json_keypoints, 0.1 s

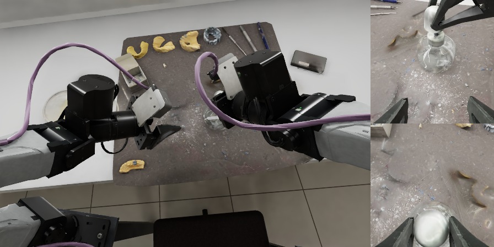R 332 -12 107, 54 47 -69, 65 -76 0, 32. L 268 101 100, 45 -73 -52, -85 -52 0, 54. Camera 58 4 556, 40 12 -91, 14 -99 -7
{"right": {"points": [266.9, -68.4, 190.2, 315.4, 7.7, 107.0, 349.1, -31.6, 106.8]}, "left": {"points": [214.6, 188.4, 163.0, 236.5, 81.8, 100.3, 299.6, 120.6, 100.2]}}

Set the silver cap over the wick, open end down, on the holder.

{"right": {"points": [266.1, -69.2, 183.2, 315.6, 4.5, 99.1, 346.3, -31.8, 98.8]}, "left": {"points": [214.6, 188.4, 163.0, 236.7, 81.9, 100.3, 299.5, 120.5, 100.2]}}
